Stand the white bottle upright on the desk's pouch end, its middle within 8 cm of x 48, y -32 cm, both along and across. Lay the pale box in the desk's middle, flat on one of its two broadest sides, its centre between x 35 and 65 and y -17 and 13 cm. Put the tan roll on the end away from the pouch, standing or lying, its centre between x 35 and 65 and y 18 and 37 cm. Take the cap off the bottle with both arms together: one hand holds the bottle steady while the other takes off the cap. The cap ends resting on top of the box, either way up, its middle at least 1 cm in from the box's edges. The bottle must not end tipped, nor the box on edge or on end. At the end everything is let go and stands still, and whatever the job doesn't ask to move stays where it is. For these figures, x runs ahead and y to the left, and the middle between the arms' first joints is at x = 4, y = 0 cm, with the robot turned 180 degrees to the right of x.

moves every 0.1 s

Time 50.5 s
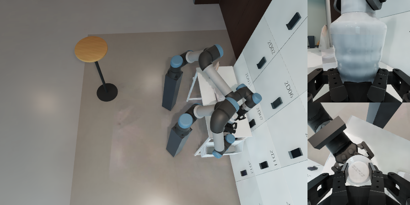C564 R682919417471594483449500586038 L687943427537500593593500463033

R500498500500467501490
R500498500500467501490
R500498500500467500490
R500498500500467500490
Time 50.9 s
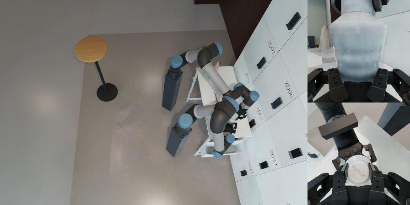C564 R682919417476594477430500571038 L687943427537500593593500463033

R500498500500467500490
R500498500500467500490
R500498500499467500490
R500498500499467500490
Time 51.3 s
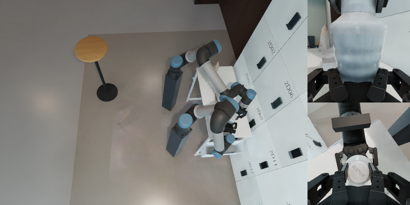C564 R682919417484594470411500546038 L687943427537500593593500463033

R500498500500467500490
R500498500500467500490
R500498500500468500490
R500498500500468500490
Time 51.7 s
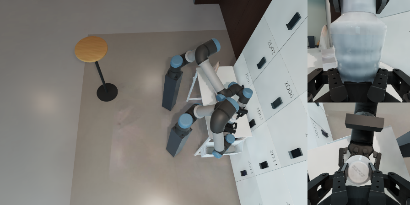C564 R683919417493594467402500521038 L687943427537500593593500463033

R500496501500470500490
R499494501500473500490
R499491501500481500490
R499487501500487500490
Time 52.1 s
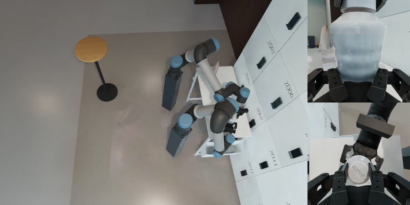C564 R683917417500594466400500498038 L687943427537500593593500463033

R499488501500493500490
R499490501500497500490
R498493501
R498495500
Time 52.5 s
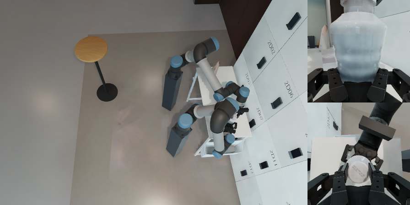C564 R683916417502594466400500494038 L687943427537500593593500463033

R498496500
R499496500
R499496500
R499496500
R499496500
R499497500
R499497500
R499497500
R499498500
